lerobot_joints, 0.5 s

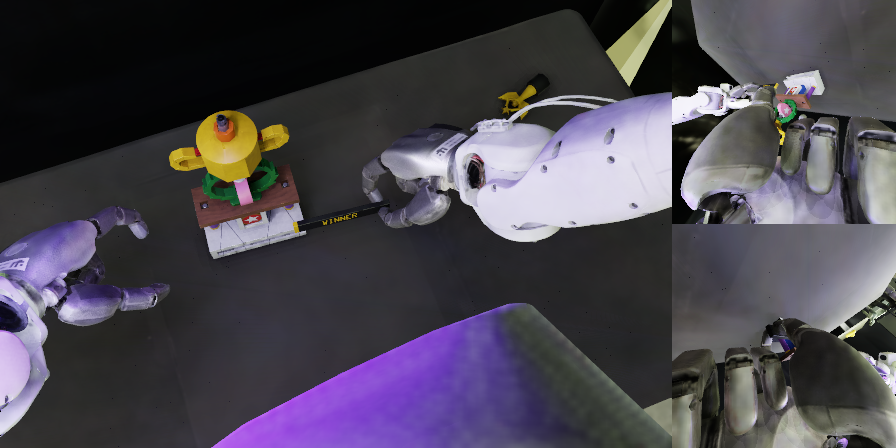R joints 114 -35 -64 97 -49 -26 -4, 458 -138 74, -5 49 -87, -99 8 10, 4, tips -25 -90 193, -21 -98 190, -14 -76 99, 6 -79 90, 22 -88 79. L joints 130 -49 -65 109 -47 -12 -6, 450 144 177, -5 -48 -87, 99 7 -10, 63, tips -53 61 199, -49 135 200, -18 73 100, 1 74 93, 22 80 85. Camera 187 29 789, 35 -14 -93, -37 -93 0
{"right_j1.pos": 113.7, "right_j2.pos": -35.5, "right_j3.pos": -64.3, "right_j4.pos": 97.0, "right_j5.pos": -49.1, "right_j6.pos": -25.9, "right_j7.pos": -3.9, "right_grip.pos": 4, "right_thumb_x.pos": -25.4, "right_thumb_y.pos": -89.5, "right_thumb_z.pos": 193.2, "right_index_x.pos": -21.0, "right_index_y.pos": -97.9, "right_index_z.pos": 190.3, "right_middle_x.pos": -13.6, "right_middle_y.pos": -76.3, "right_middle_z.pos": 99.5, "right_ring_x.pos": 5.9, "right_ring_y.pos": -79.0, "right_ring_z.pos": 90.2, "right_little_x.pos": 22.2, "right_little_y.pos": -87.8, "right_little_z.pos": 79.2, "left_j1.pos": 130.2, "left_j2.pos": -48.8, "left_j3.pos": -64.9, "left_j4.pos": 108.8, "left_j5.pos": -47.1, "left_j6.pos": -12.3, "left_j7.pos": -5.8, "left_grip.pos": 66, "left_thumb_x.pos": -52.7, "left_thumb_y.pos": 61.1, "left_thumb_z.pos": 198.7, "left_index_x.pos": -49.2, "left_index_y.pos": 134.6, "left_index_z.pos": 199.6, "left_middle_x.pos": -18.3, "left_middle_y.pos": 73.3, "left_middle_z.pos": 99.9, "left_ring_x.pos": 1.0, "left_ring_y.pos": 74.2, "left_ring_z.pos": 93.0, "left_little_x.pos": 21.6, "left_little_y.pos": 80.3, "left_little_z.pos": 85.3}

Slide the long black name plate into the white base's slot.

{"right_j1.pos": 109.3, "right_j2.pos": -35.8, "right_j3.pos": -64.4, "right_j4.pos": 92.3, "right_j5.pos": -50.5, "right_j6.pos": -29.2, "right_j7.pos": -0.8, "right_grip.pos": 0, "right_thumb_x.pos": -25.3, "right_thumb_y.pos": -89.4, "right_thumb_z.pos": 193.2, "right_index_x.pos": -21.0, "right_index_y.pos": -97.9, "right_index_z.pos": 190.3, "right_middle_x.pos": -13.6, "right_middle_y.pos": -76.4, "right_middle_z.pos": 99.5, "right_ring_x.pos": 5.9, "right_ring_y.pos": -79.0, "right_ring_z.pos": 90.2, "right_little_x.pos": 22.2, "right_little_y.pos": -87.8, "right_little_z.pos": 79.2, "left_j1.pos": 123.3, "left_j2.pos": -47.0, "left_j3.pos": -63.3, "left_j4.pos": 103.5, "left_j5.pos": -48.1, "left_j6.pos": -16.3, "left_j7.pos": -0.9, "left_grip.pos": 85, "left_thumb_x.pos": -55.9, "left_thumb_y.pos": 53.6, "left_thumb_z.pos": 198.2, "left_index_x.pos": -53.6, "left_index_y.pos": 144.8, "left_index_z.pos": 199.0, "left_middle_x.pos": -18.3, "left_middle_y.pos": 73.3, "left_middle_z.pos": 99.9, "left_ring_x.pos": 1.1, "left_ring_y.pos": 74.1, "left_ring_z.pos": 93.1, "left_little_x.pos": 21.6, "left_little_y.pos": 80.3, "left_little_z.pos": 85.3}
